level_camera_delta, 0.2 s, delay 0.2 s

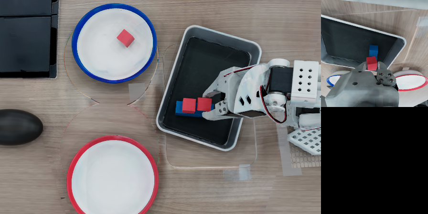R 74 611 134, -44 89 4, -4 3 -100, 20. Camera 666, 0 98 21, 100 0 0

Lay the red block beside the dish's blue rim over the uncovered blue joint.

R498510499500500499487
